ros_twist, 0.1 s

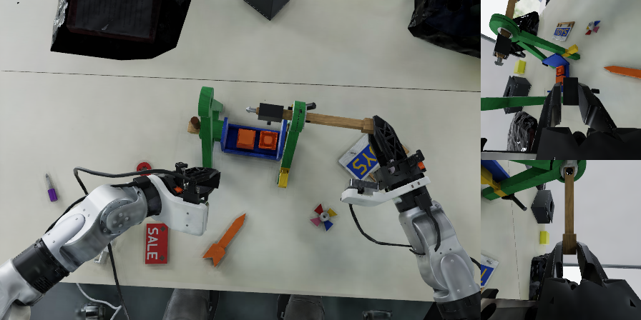R 373 -161 192, 89 45 0, 0 0 100, 18. L 279 76 126, 43 -71 -57, -77 5 -64, 19. Camera 145 19 834, 24 2 -97, 10 -100 0

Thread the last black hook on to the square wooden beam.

right_twist: {linear: {x: 0.000, y: 0.000, z: 0.000}, angular: {x: 0.00, y: 0.00, z: 0.00}}
right_gripper: {position: 0.000}
left_twist: {linear: {x: 0.073, y: -0.044, z: 0.113}, angular: {x: -0.08, y: -1.06, z: -0.03}}
left_gripper: {position: 0.000}
